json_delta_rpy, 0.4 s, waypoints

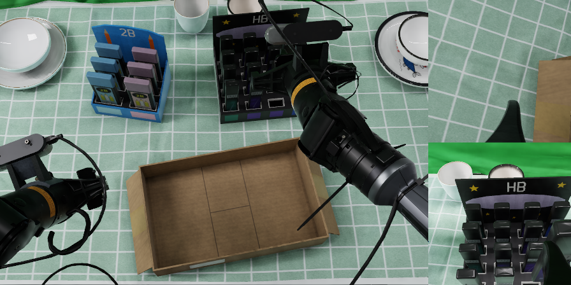R 413 -110 233, 81 8 -57, 11 -99 1, 21. L 212 213 177, 44 -9 -89, 27 -94 23, 64. Camera 4 -2 851, 39 2 -92, 1 -100 -1

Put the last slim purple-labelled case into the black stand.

{"right": {"position": {"x": 11.1, "y": 1.3, "z": -61.4}, "rotation": {"roll": 0.3, "pitch": -0.3, "yaw": 0.3}, "grip": 0.00}, "left": {"position": {"x": -0.1, "y": -0.2, "z": -0.2}, "grip": 0.65}}
